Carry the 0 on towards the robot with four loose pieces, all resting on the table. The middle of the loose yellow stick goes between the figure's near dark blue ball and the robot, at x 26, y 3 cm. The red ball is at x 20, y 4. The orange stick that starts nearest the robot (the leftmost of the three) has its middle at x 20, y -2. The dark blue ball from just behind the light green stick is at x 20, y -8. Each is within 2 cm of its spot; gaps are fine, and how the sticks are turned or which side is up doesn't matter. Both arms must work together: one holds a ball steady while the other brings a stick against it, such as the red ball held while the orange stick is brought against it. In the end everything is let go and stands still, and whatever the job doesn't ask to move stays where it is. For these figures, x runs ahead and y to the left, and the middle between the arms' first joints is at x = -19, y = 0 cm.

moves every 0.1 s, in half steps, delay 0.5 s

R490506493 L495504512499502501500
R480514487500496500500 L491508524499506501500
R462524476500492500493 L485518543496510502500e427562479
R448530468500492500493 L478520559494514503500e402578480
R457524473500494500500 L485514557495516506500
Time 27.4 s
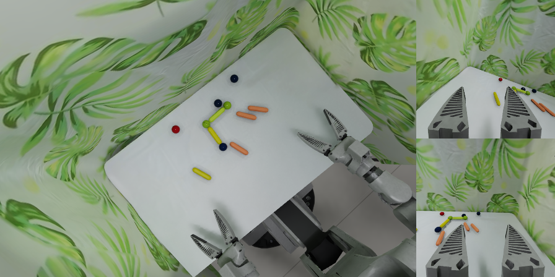C586 R596746286437535570575501567120e689707151 L499747194435536567561471574119e620707086

R457524473500492500486 L482512557496514504487
R449530469501492501486 L477518560496514504487
R444532467501490501495 L474518566495514506495e407562520
R444532467501490499487 L474518566495516506493e405556523
R444532467501492499487 L476518570495518506492
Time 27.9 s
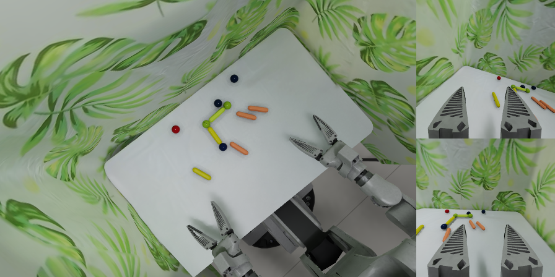C586 R587752280434536566571501570112e690708153 L495751204440537571567474569119e607719085

R444534467500492500494 L474518569495516506500
R445532468500490500486 L476516567495516506492
R445530468501490501486 L474518566495516506492
R444530467501492501495 L474520566493516505500
R441532470501492501487 L473520565493516505491
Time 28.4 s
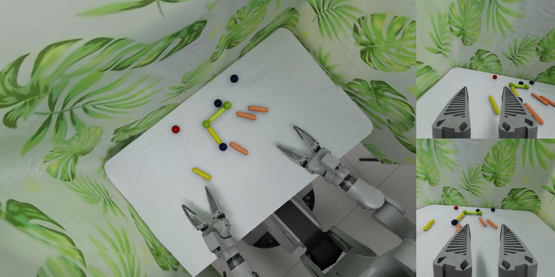C586 R573760271429536561566501575083e690713156 L489756219448538577577481561097e587733091

R441532472500490500487 L473518565495514506491
R442532474501490499495 L473518565495514506500
R443534479501492499490 L473518565495516506492
R444534487501492501489 L470518565493516507492
R449530491501492501495 L468516563493514507500
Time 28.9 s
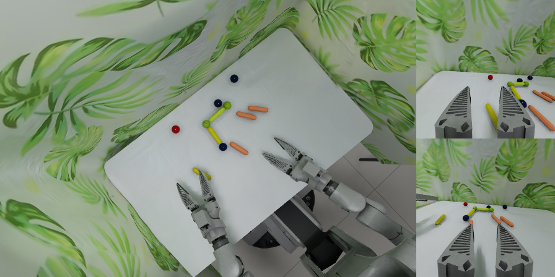C586 R559769262425536555559501580061e687719159 L483762236458541581585486551084e565740099

R460520496 L468514563495514506491
R470512503 L470516565495516506491
R477508504500496500500 L468516561496514507500
R486504503 L476506535497508506500
R494502503 L483508528497506503494
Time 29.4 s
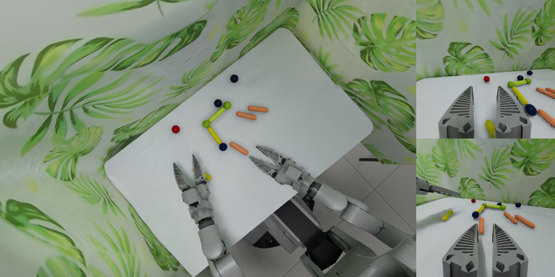C586 R546778257421536549553500585043e681726164 L478768252468544584592492539071e547741109

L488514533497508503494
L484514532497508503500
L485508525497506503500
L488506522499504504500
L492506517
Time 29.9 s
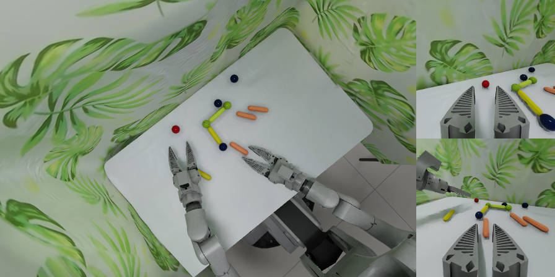C586 R542779257420536548551501586043e678730166 L473772265475546585595496530059e533738118

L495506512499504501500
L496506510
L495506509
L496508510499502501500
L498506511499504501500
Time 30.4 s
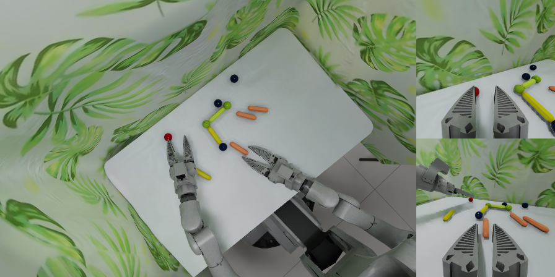C586 R542779258420536548551501586043e678730166 L471775271478547586597499525056e528736123

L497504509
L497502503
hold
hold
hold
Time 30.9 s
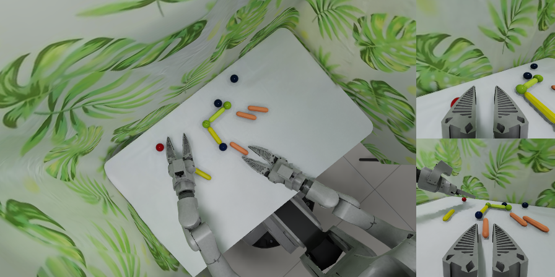C586 R542779258420536548551501586043e678730166 L470777273480548586597499523056e526735125

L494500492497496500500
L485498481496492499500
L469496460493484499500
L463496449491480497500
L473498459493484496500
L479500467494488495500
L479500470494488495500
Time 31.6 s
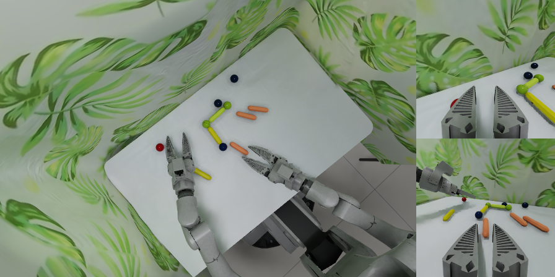C586 R542779258420536548551501586043e678730166 L469777272479549585597500524056e525735125

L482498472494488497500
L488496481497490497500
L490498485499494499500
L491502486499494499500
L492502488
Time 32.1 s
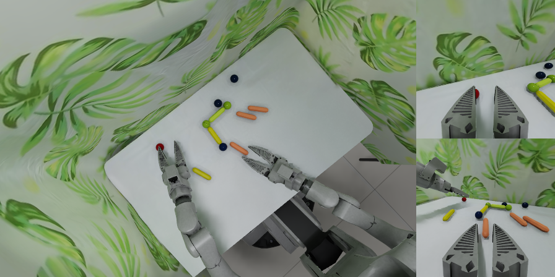C586 R542779258420536548551501586043e678730166 L460776262468555577593500538056e527736124

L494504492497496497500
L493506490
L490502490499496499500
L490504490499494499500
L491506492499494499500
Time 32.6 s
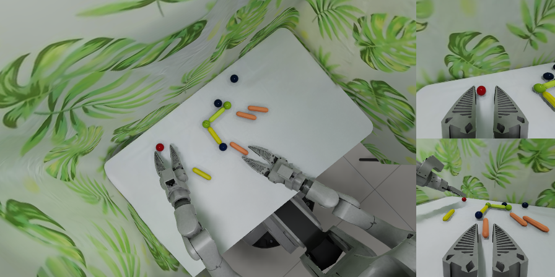C586 R542779258420536548551501586043e678730166 L458775259464556575590500543056e528737125

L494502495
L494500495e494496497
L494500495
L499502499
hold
